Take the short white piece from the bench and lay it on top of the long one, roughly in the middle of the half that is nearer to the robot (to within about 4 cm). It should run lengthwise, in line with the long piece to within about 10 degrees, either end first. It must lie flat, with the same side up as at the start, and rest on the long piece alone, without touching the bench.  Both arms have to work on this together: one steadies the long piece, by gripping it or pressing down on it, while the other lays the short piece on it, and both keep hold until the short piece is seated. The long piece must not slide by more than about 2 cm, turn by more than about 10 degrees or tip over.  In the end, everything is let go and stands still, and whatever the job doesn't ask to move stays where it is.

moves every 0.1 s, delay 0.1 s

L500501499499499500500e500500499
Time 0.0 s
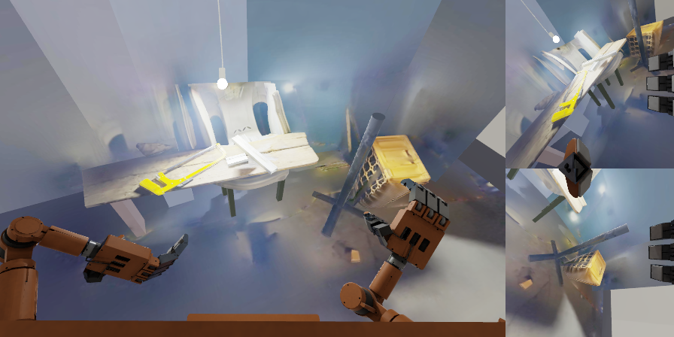C548 R611678360488580559401496485114e608640244 L402691343470526592595500531121e389638250 E500548

R498501498 L499504498498497500500e501500497
R498501498 L501508495497493499500e502501493
R498501497 L502512492495490499500e503502488
R498501497 L505515488492487498500e505502487
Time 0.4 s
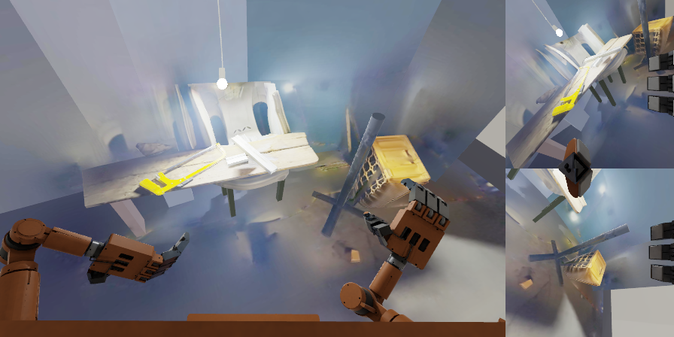C548 R611678360487580559401496485114e608640244 L403693342463530588592501539121e390639248 E500548

R499500498 L508517484490485497500e506502484
L511519481489483496500e506501481
R499501499 L513520478488480495500e507501479
L517519474486479494500e508500478
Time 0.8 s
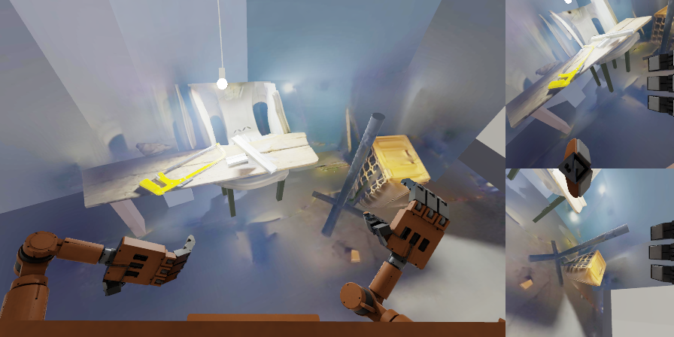C548 R611678360487580559401495485114e608640244 L408701334445547569580504560121e392639241 E500548

R498501498 L521518471485479492500e508500478
R499500498 L524516469484478491500e508499477
L527514467483477491500e508498476
L529511466483478490500e509497476
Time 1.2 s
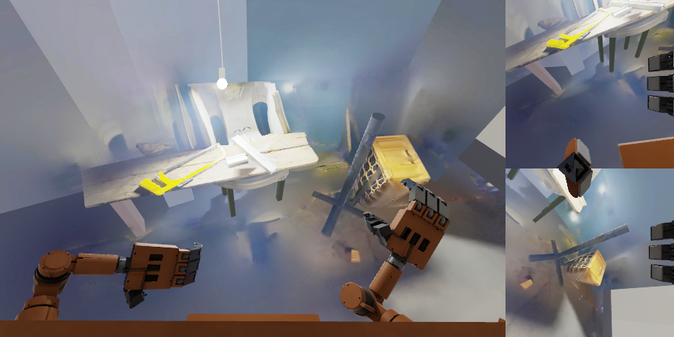C548 R611678360487580559401496485114e608640244 L418709321435568534556514582121e396639231 E500548

R498501499 L530507467483479489500e508497478
R498501499 L531504469483480489500e507496479
L530501473484482490500e507496481
L527499476486483490500e506496483
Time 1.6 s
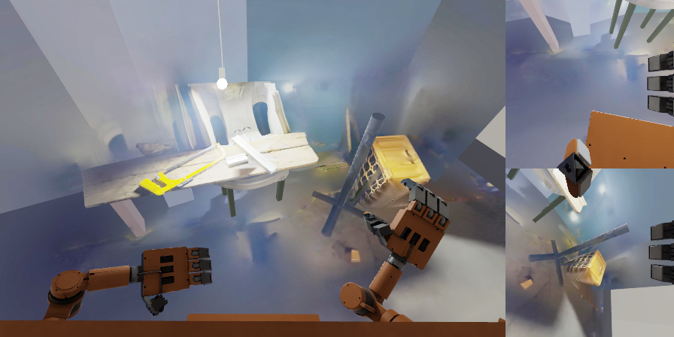C548 R611678360487580559401496485114e608640244 L433712306444582493532530590121e400638222 E500548

L523497480488486491500e505496484
L518497484490489493500e504497489
L512497489493492495500e502497492
L505499495496496498500e501498495
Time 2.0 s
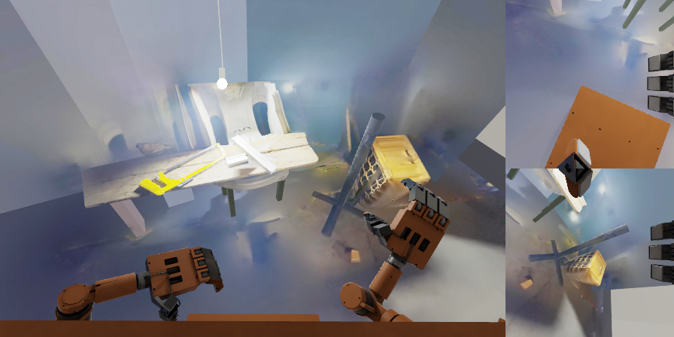C548 R611678360488580559401496485114e608640244 L444710298459585468519542588121e402636216 E500548

Le500500499
L497501501
L496500501
L496500500
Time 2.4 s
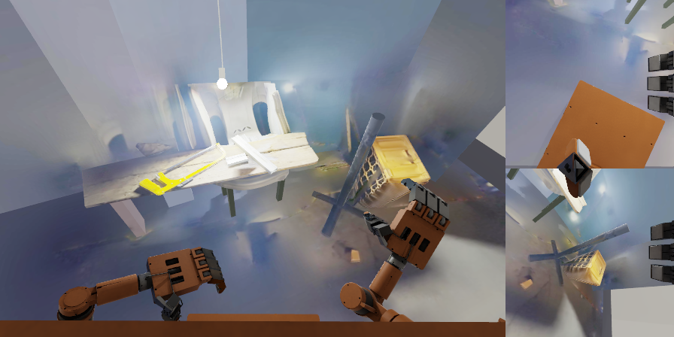C548 R611678360488580559401496485114e608640244 L446710297462585465518544588121e402636215 E500548

L498501500
L498501500
L497500501
L497500501
L498500500
L498500500
L497501500
L497501501
L498500501
L498500500
L498500500
L497501501
L497501501
L498500500
L498500500
L497500500
L497500501
L498501501
L498501500
L498500500
L498500501
L497500501
R498501500499499500500e500500499 L497500500
R490503502498497499500e500500498 L498501500
R479507505496494498500e498500498 L498501500
R467510506494490498500e498500495 L498500501
R457512506492487497500e498500493 L497500501
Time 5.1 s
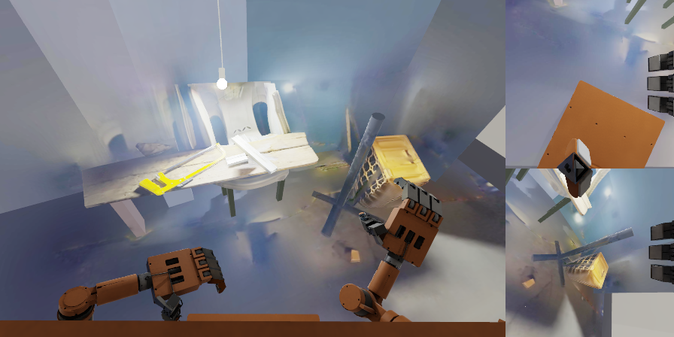C548 R605680361486583554402497479114e608640243 L446710297462585465518544588121e402636215 E500548

R449516505490485495500e497500492 L497500500
R442517501489483493500e496501491 L498500500
R436518496489481491500e496500490 L498501501
R431519492488480490500e496500490 L498501501
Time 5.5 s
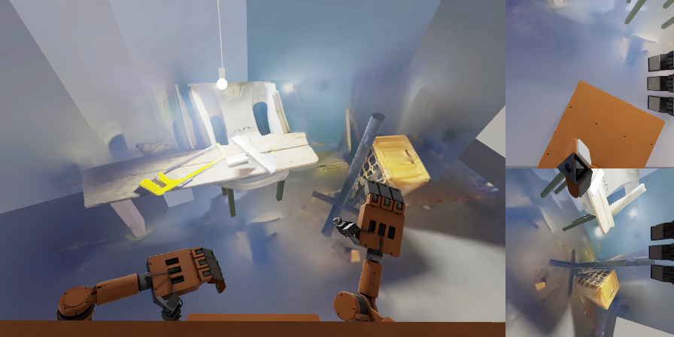C548 R582687363483591537410500457114e606640240 L446710297462585465518544588121e402636215 E500548

R430520486488479489500e495500489 L498500500
R431520479489478487500e495500488 L497500500
R434520473490478485500e495500487 L497500500
R438519469491478484500e495500488 L498501501
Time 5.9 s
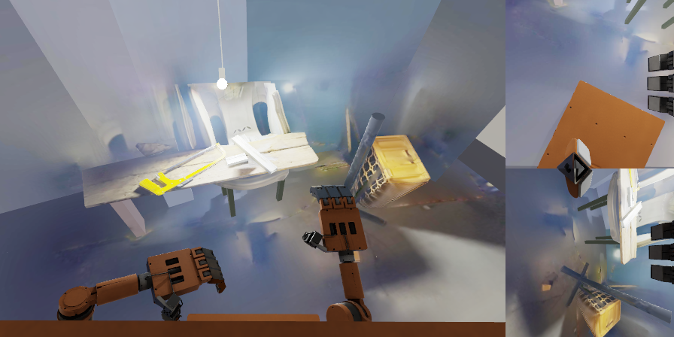C548 R553696356492598516428506430114e604640235 L446710297462585465518544588121e402636215 E500548

R445520466491479482500e495499488 L498501501
R451519463492479482500e495499487 L497500500
R459517462493480482500e495499487 L497500500
R468515464495482481500e495499488 L498500500
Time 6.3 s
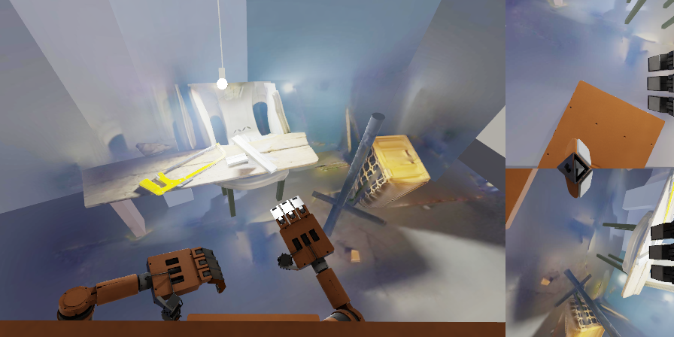C548 R530705341516599504456511411114e602640230 L446710297462585465518544588121e402636215 E500548

R475513465496483482500e496499489 L498501501
R481512467496484483500e496498490 L497501501
R487510471497486485500e496498491 L497500500
R492508475498488486500e497499492 L498500500
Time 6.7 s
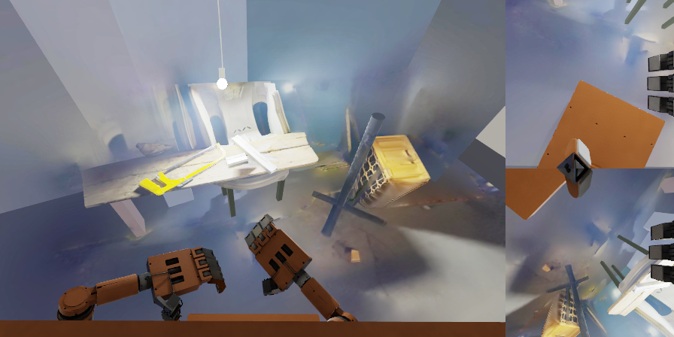C548 R520710326540592506483513402114e600639225 L446710297462585465518544588121e402636215 E500548

R496506480499491488500e497499493 L498500501
R498505484499493491500e498499494 L498500501
R499504489499495493500e499499497 L497501501
R500502494500497496500e499500498 L497501500
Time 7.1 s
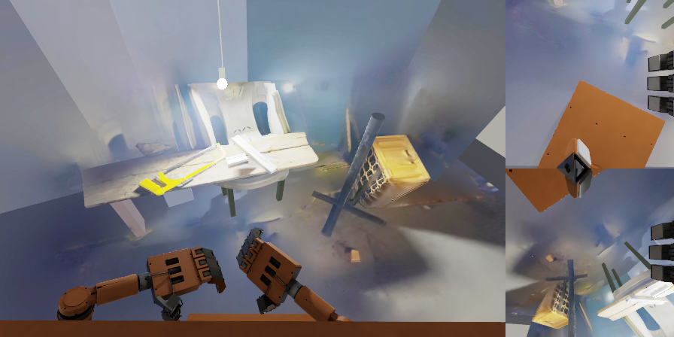C548 R518713318553584510498513401114e599639222 L446710297462585465518544588121e402636215 E500548

R500500498e501500500 L498500500
L498500500
L497500501
L498500501
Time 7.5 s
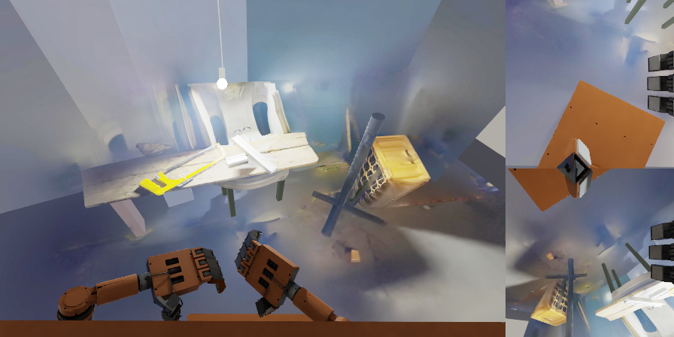C548 R518713317555583511500513401114e599639222 L446710297461585465518544588121e402636215 E500548

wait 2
L498501500
L498501500
hold
B505501501
B510501501
B515502501
B518503501
B519504501
B519504501
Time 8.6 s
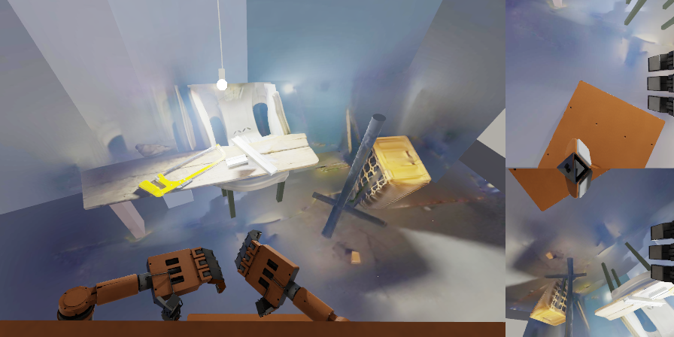C548 R518713317555583511500513401114e599639222 L446710297461585465518544588121e402636215 E500548

B520504501
B520504501
B520504501
B520504501
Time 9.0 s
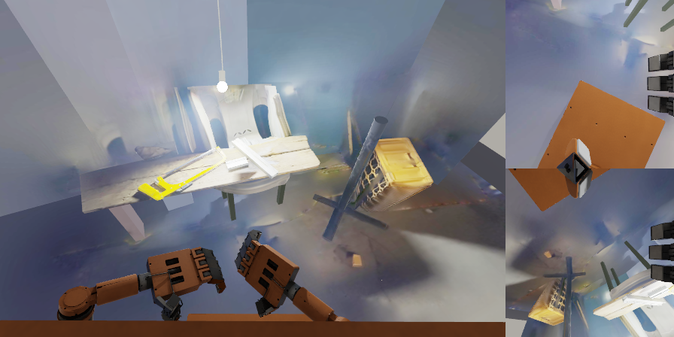C548 R518713317555583511500513401114e599639222 L446710297461585465518544588121e403636215 E500548

B520504501
B520504501
B520504501
B520504501
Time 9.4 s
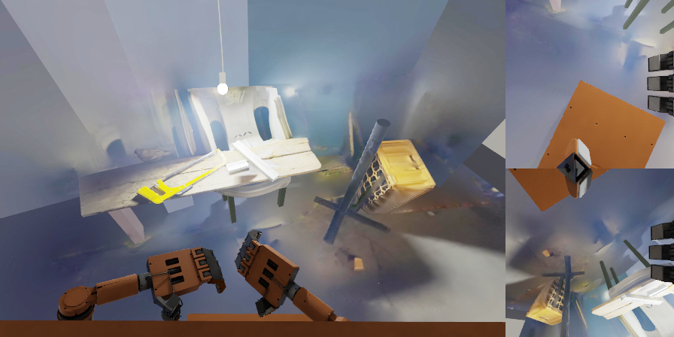C548 R518713317555583511500513401114e599639222 L446710297461585465518544588121e403636215 E500548

B520504502
B520504502
B520504502
B520504501
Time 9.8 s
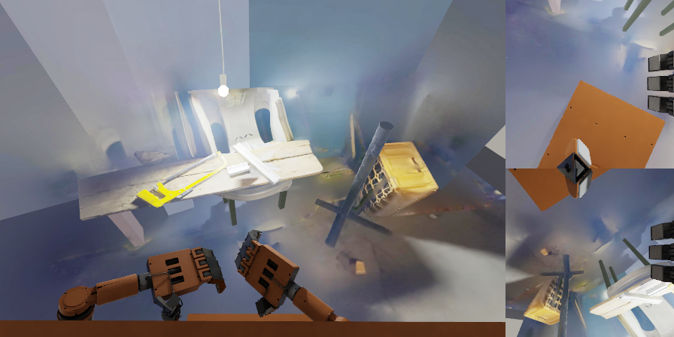C548 R518713317555583511500513401114e599639222 L446710297461585465518544588121e402636215 E500548

B519505501
B519505501
B519505501
B520504501
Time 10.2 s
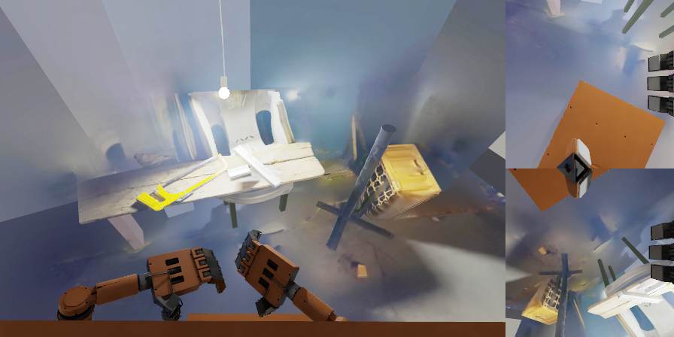C548 R518713317555583511500513401114e599639222 L446710297461585465518544588121e403636215 E500548

B520504501
B520504501
B520504501
B520504501
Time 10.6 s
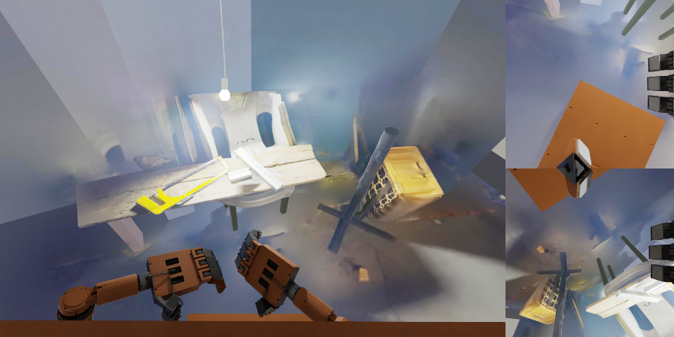C548 R518713317555583511500513401114e599639222 L446710297461585465518544588121e403636215 E500548

B520504502
B520504502
B520504501
B520504501
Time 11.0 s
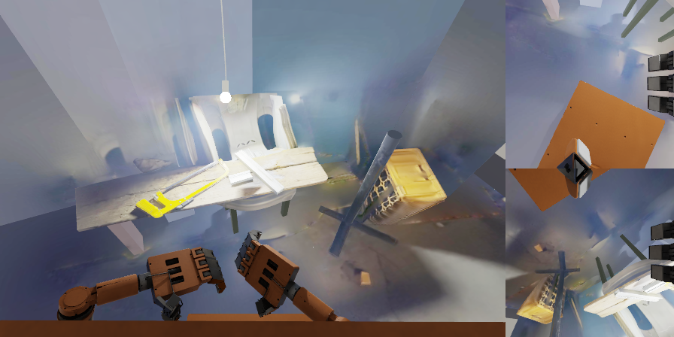C548 R518713317555583511500513401114e599639222 L446710297461585465518544588121e402636215 E500548

B520504501
B520504501
B520504502
B520504502
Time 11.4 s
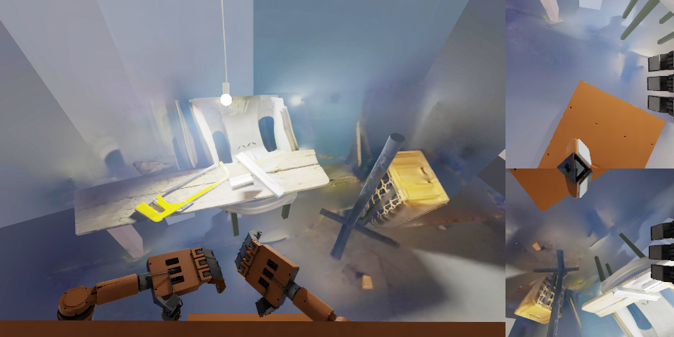C548 R518713317555583511500513401114e599639222 L446710297461585465518544588121e402636215 E500548

B520504502
B519504501
B519504501
B519505501
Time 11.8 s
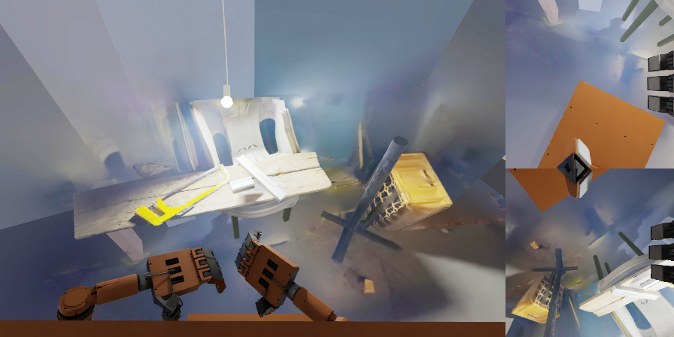C548 R518713317555583511500513401114e599639222 L446710297461585465518544588121e402636215 E500548

B520505501
B520505501
B520504501
B520504502
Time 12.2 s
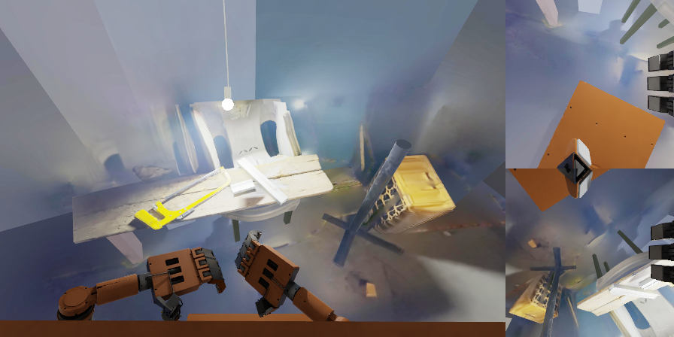C548 R518713317555583511500513401114e599639222 L446710297461585465518544588121e403636215 E500548

B520504502
B520504501
B520504501
B520504501
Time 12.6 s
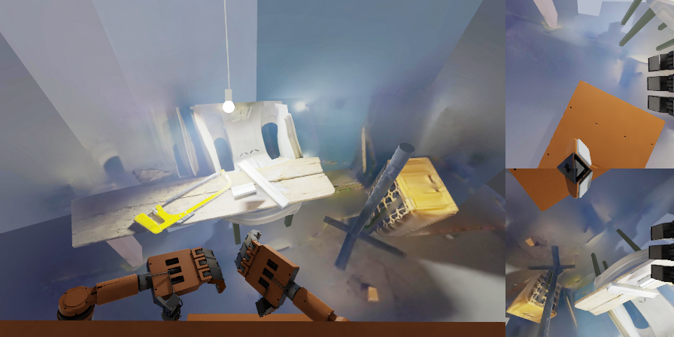C548 R518713317555583511500513401114e599639222 L446710297461585465518544588121e402636215 E500548

B520504501
B520504502
B520504502
B520504501
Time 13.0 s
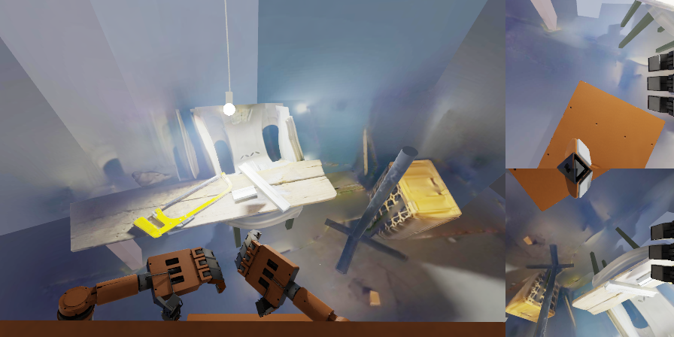C548 R518713317555583511500513401114e599639222 L446710297461585465518544588121e402636215 E500548

B520504501
B519504501
B519504501
B519504502
